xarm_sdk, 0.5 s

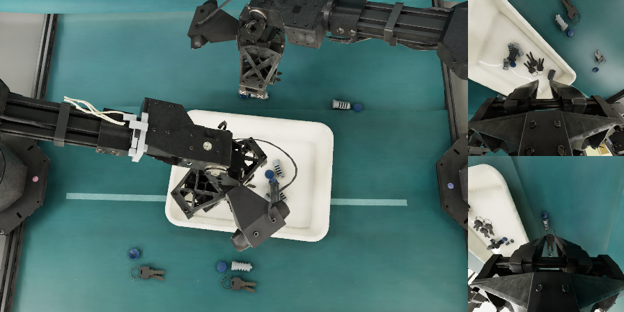R 201 -40 83, 0 -4 -100, 97 -25 1, 20. L -21 34 94, 0 4 -100, -60 80 3, 25. Camera -179 -3 797, 29 2 -96, 2 -100 -2
right.set_servo_cartesian([200.8, -39.9, 83.1, 179.6, 2.1, 75.6])
right.set_gripper_position(285)
left.set_servo_cartesian([-21.5, 34.2, 93.5, 178.3, 1.3, -143.0])
left.set_gripper_position(355)

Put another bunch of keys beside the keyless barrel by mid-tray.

right.set_servo_cartesian([221.9, -35.2, 54.8, 179.8, 1.2, 83.1])
right.set_gripper_position(194)
left.set_servo_cartesian([46.9, -64.2, 93.7, 178.9, 0.2, -167.1])
left.set_gripper_position(346)
